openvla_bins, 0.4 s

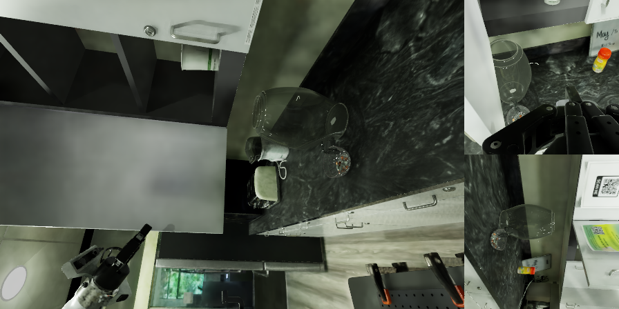R -239 209 624, 60 -79 15, 12 -9 -99, 0. Camera 552, -99 -9 -13

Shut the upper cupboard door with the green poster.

117 154 152 137 129 130 0
